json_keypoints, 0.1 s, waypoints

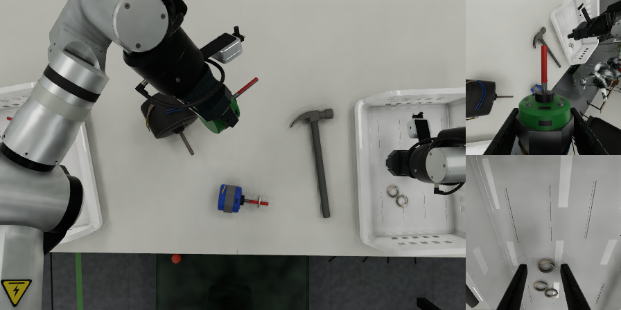R 298 -427 37, -1 1 -100, 1 -100 -1, 49. L 388 35 300, -37 -45 -81, -49 -65 58, 70. Camera 303 -3 896, 1 1 -100, 2 -100 -1
{"right": {"points": [299.3, -428.6, 157.3, 297.8, -392.8, 37.6, 298.9, -462.1, 36.9]}, "left": {"points": [432.6, 89.3, 397.7, 366.4, 6.1, 326.1, 410.3, 64.8, 273.9]}}

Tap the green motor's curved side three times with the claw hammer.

{"right": {"points": [299.4, -431.7, 179.0, 298.3, -396.7, 59.0, 299.4, -466.6, 59.0]}, "left": {"points": [433.7, 88.7, 398.0, 370.5, 10.5, 322.5, 407.1, 59.3, 278.7]}}
